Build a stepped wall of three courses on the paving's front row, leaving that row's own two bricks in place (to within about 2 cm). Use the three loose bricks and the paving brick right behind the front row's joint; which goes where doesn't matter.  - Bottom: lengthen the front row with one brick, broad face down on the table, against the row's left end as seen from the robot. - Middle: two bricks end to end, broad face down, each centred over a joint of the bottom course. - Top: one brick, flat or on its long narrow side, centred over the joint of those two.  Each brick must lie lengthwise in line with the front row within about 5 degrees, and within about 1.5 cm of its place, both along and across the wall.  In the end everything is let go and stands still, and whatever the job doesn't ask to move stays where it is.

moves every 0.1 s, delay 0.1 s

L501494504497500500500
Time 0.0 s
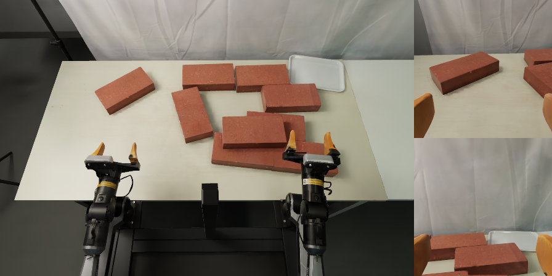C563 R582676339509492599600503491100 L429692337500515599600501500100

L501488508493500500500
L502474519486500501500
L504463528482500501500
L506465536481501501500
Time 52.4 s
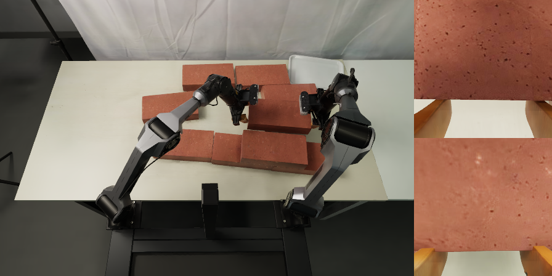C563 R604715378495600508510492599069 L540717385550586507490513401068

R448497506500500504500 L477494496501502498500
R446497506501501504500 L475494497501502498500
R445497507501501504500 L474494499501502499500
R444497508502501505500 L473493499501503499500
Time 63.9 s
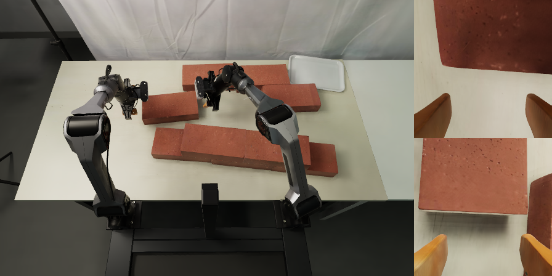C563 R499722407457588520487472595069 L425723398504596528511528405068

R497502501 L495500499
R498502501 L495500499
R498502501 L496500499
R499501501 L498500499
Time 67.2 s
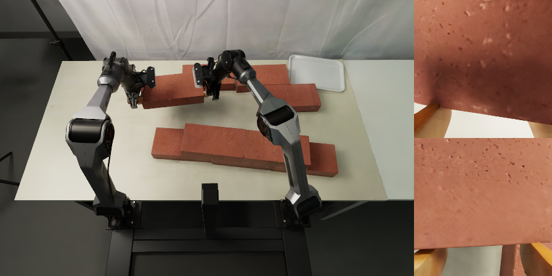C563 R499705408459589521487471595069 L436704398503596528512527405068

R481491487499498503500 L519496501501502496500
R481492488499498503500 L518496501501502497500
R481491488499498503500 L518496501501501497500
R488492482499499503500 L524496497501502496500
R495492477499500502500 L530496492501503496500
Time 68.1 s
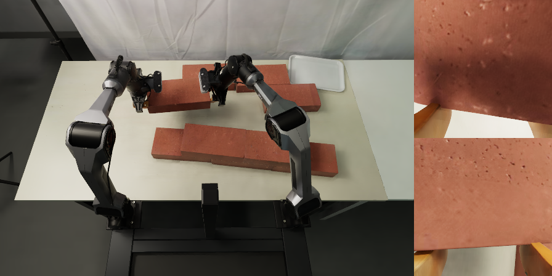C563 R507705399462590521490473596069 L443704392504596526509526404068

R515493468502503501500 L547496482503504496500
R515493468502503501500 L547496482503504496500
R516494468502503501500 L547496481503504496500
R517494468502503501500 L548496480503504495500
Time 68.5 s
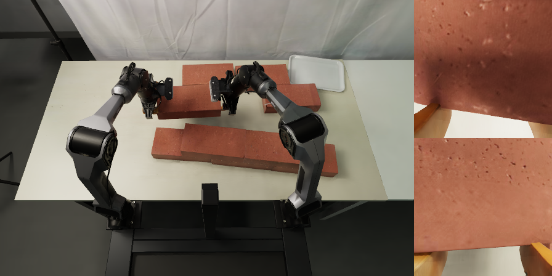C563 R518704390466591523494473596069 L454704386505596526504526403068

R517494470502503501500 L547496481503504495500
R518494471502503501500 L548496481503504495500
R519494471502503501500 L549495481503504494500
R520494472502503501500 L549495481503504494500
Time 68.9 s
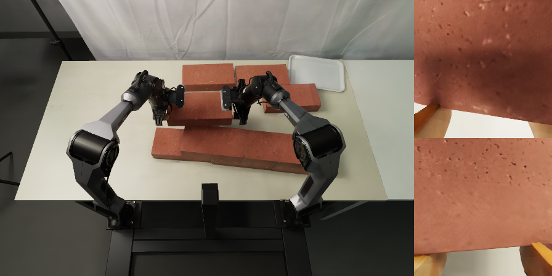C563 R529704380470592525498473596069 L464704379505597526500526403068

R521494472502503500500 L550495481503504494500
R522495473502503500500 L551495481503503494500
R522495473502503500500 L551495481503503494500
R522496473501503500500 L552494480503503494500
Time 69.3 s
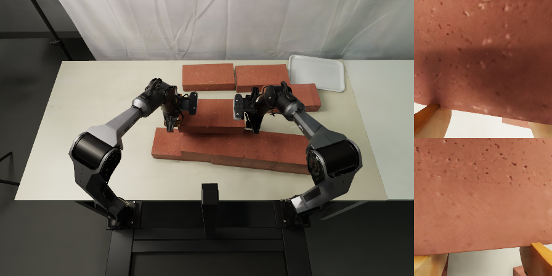C563 R540704371474593527502473596069 L475704373507596526496526404068

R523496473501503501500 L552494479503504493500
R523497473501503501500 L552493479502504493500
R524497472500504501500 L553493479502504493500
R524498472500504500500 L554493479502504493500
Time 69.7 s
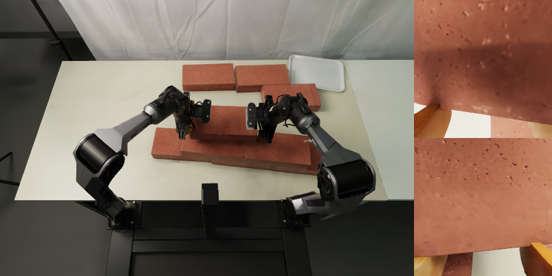C563 R551703363478593529505472596069 L486704366508596526493527404068

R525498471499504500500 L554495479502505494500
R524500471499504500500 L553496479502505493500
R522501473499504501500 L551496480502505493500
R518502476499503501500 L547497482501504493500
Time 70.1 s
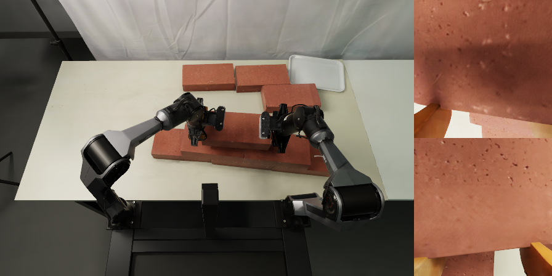C563 R562703354482594530509471595069 L497704360509596526490527404068

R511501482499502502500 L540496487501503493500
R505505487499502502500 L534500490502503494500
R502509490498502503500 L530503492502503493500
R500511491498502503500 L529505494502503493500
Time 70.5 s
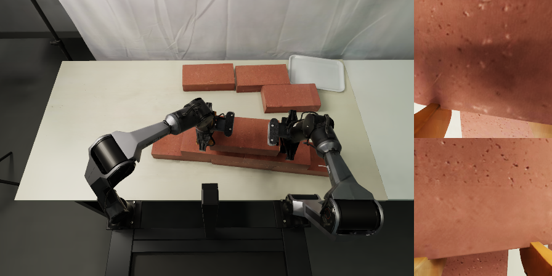C563 R568704349484594530510471595069 L504705356509596526488527404068

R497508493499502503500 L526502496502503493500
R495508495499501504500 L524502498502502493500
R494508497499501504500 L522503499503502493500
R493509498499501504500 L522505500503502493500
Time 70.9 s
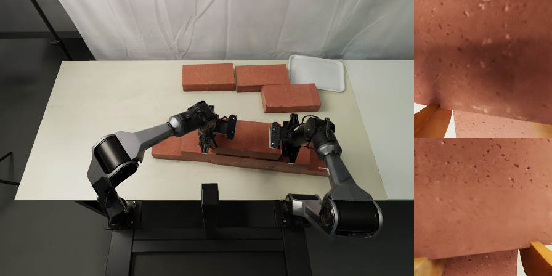C563 R570706348485594530511471595069 L506707355509596525487526404068

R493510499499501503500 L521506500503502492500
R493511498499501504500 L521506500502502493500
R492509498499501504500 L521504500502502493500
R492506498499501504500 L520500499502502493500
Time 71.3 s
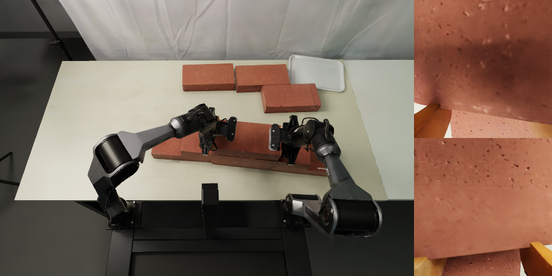C563 R570709348485594531510471595069 L506710355509596526487527404068

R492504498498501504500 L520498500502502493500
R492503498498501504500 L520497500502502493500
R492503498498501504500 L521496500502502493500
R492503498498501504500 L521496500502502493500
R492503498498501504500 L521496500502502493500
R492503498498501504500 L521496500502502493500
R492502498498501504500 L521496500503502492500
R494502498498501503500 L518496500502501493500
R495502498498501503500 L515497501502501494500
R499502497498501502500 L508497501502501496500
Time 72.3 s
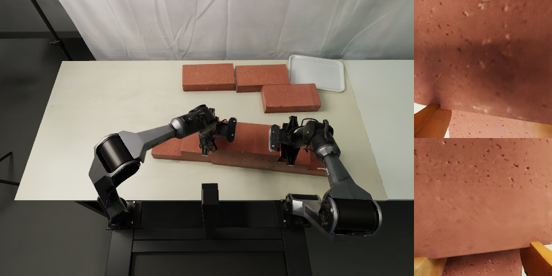C563 R570709348485594531510471595069 L506711355509596525487526404068

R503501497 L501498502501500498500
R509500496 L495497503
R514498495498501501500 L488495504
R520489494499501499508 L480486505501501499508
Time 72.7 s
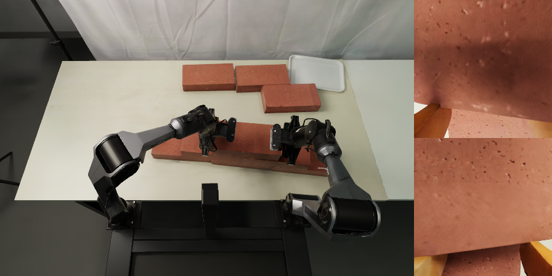C563 R571709348484593532512470595069 L505711355510596526488527404068

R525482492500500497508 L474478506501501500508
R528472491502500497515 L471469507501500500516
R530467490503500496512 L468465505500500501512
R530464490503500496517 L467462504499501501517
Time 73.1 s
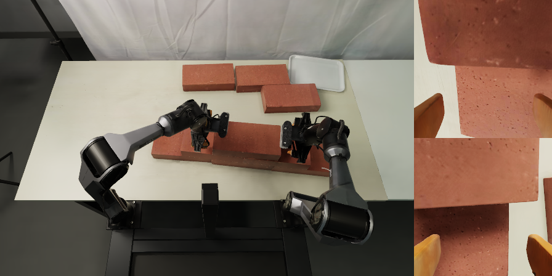C563 R579702348486592536514466593084 L499703356512596527488528405084

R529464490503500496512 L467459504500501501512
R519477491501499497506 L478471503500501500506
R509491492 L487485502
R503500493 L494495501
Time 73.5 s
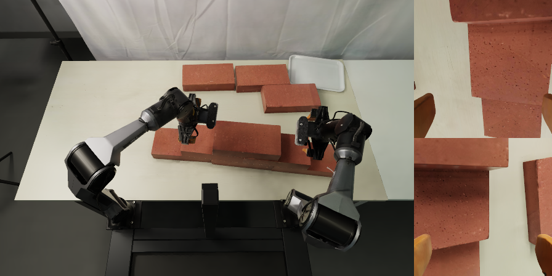C563 R587691347490591541512460591099 L490693357511596527488528405098

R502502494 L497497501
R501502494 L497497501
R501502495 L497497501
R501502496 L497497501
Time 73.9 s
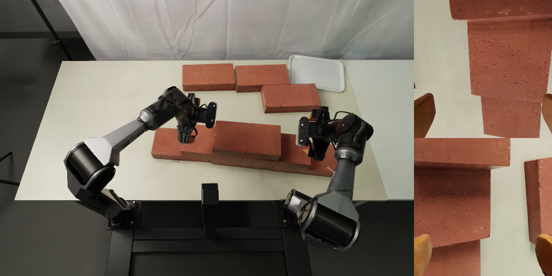C563 R587691346490591540512461591099 L490692357511596526488527405098

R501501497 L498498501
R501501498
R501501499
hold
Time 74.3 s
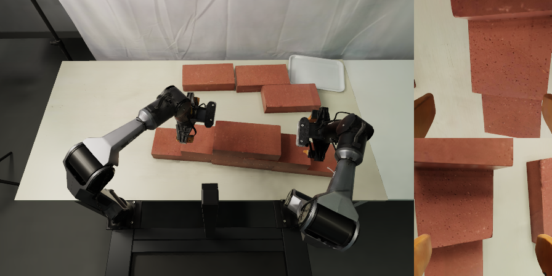C563 R587691345489591539512462592099 L489692357511596526488528405098

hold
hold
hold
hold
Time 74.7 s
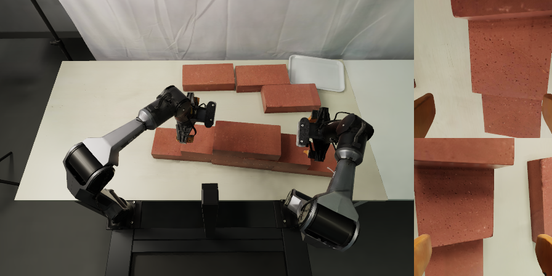C563 R588691345490592539512462592099 L489692357511596526488528405098

hold
hold
hold
hold
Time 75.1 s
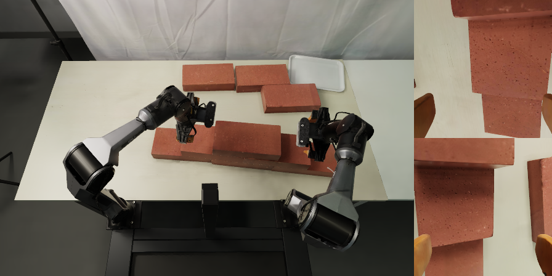C563 R588691345490592539512462592099 L489692357511596526488528405098

hold
hold
hold
hold
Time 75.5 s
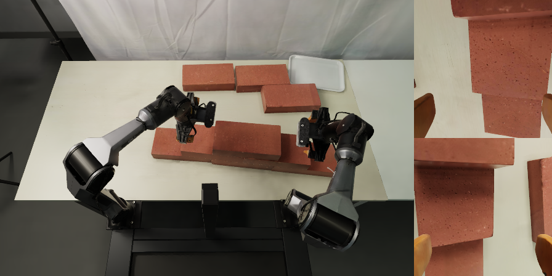C563 R588691345490592539512462592099 L489692357511596526488528405098

hold
hold
hold
hold
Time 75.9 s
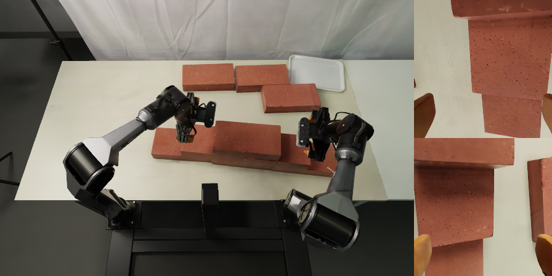C563 R588691345490592539512462592099 L489692357511596526488528405098

done
